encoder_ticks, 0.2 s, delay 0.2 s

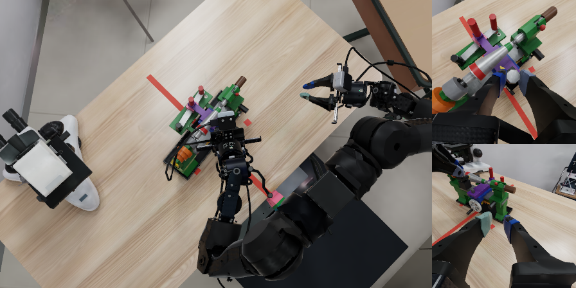R joints -53 55 14 94 28 30 44, 212 -227 217, 77 60 -24, 61 -79 -1, 17. L joints -22 -27 52 112 -25 23 52, 295 -9 196, 61 -43 -67, -58 -82 0, 17. Camera 67 239 1402, 17 -16 -97, -69 -72 0
1450,2671,2205,3118,2366,2390,2547,17,1803,1746,2637,3327,1759,2314,2634,17

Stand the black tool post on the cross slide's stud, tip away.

1450,2671,2205,3118,2366,2390,2547,18,1779,1776,2648,3288,1758,2298,2632,1
